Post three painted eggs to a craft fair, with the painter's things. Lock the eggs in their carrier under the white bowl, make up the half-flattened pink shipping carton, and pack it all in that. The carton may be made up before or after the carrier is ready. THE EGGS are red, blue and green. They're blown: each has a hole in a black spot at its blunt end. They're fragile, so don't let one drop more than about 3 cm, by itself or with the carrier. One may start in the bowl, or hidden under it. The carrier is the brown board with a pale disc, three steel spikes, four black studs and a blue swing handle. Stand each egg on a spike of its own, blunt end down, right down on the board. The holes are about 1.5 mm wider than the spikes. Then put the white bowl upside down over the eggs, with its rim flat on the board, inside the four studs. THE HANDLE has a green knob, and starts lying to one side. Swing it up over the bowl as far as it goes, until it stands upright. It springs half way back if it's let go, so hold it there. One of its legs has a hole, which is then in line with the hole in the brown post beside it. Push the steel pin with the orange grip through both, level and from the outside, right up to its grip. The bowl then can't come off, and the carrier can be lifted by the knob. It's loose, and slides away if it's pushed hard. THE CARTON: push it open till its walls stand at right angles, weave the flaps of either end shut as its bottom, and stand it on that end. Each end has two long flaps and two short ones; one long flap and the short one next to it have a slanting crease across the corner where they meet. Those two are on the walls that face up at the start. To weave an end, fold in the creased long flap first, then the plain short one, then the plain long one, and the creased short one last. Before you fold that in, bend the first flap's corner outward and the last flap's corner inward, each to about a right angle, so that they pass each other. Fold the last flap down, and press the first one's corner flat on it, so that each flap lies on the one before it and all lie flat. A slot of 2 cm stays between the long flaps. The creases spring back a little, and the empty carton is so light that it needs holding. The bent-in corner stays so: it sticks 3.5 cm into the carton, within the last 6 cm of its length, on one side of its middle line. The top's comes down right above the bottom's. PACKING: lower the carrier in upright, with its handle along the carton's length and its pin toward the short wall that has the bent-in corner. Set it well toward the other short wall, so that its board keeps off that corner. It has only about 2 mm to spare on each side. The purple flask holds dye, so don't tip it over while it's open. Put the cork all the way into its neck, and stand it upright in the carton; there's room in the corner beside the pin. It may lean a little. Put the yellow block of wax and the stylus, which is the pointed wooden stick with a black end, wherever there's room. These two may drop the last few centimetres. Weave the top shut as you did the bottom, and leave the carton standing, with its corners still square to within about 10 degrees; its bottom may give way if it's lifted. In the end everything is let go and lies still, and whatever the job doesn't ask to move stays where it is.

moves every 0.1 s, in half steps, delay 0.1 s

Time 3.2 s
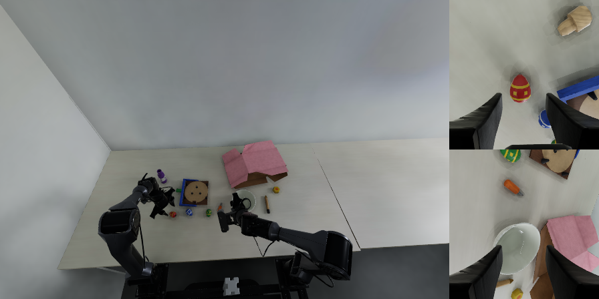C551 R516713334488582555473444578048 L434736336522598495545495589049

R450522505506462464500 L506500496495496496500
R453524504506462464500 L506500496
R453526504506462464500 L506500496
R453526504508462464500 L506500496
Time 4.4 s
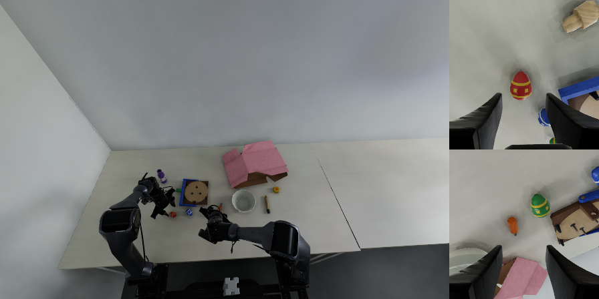C551 R492730333500581558409476534048 L435737336523597493544496590049

R463530506509468469500
R470522505509474473500
R476518505508480480500
R481514505507484483500
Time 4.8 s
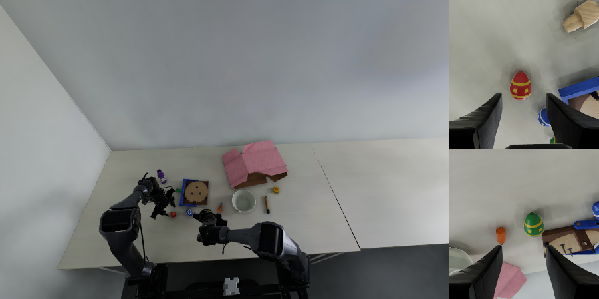C551 R487736333502580561402488518048 L435737336523597493544496590049

R484512507506486485500
R487510505506488485500
R487508505507490488500
R487508505507490488500
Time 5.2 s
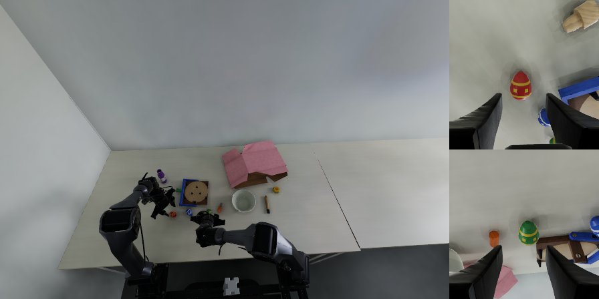C551 R485738333503579562401494513048 L435737336523597493543496590049

R487508505506490490500
R491504505506492492500
R494498504505494493500
R496496505504498495500
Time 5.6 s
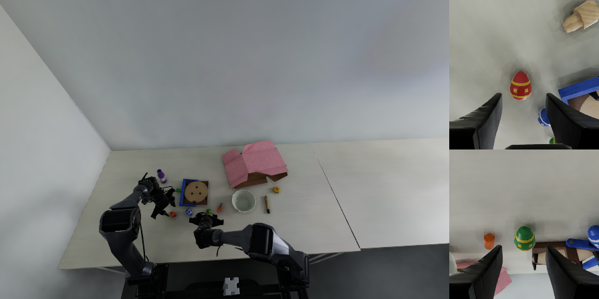C551 R484740333503578563400498508048 L435737336523597493543496590049

R496494505
R498496504
R500496504
R500498504
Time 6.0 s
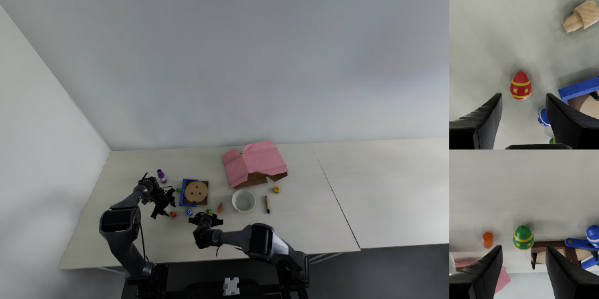C551 R483740334503578563400498508048 L435737336523597493543496590049

R500498504
R498498504
R500498504
R498496504
R498496504
R500496504
R500496504
R500496504
R500498504
R501498503
R499496502
R500496504
R500496504
R500498504
R501498503
R501496503
R500498504
R500498504
R501512513503496497500 L504516495
R502524522503492497500 L506530492
R501530524503490497500 L506540490
R502526520503494497500 L503532493
R503524519 L504528495
